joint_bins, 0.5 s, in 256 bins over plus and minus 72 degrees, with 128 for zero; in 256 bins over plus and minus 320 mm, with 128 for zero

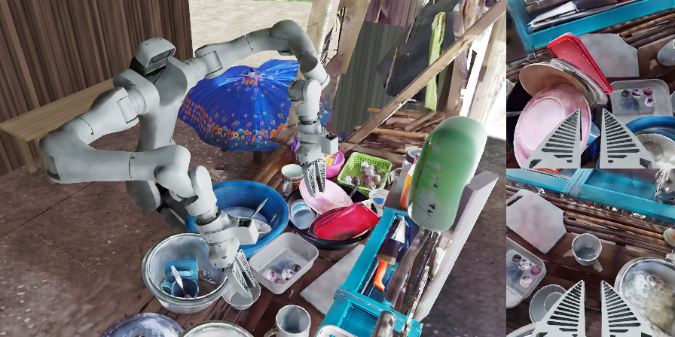R joints 42 -80 -109 -108 112 -66 -23, 413 -348 203, 41 8 -91, 31 -95 6, 27. L joints -47 38 116 -95 -165 47 56, 409 87 238, 25 -9 -96, -27 -96 2, 34. Base. Camera 803 -963 1080, -43 70 -56, 85 52 0

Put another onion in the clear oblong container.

128 128 128 128 128 128 128 59 112 157 148 113 146 129 122 71 128 128 128
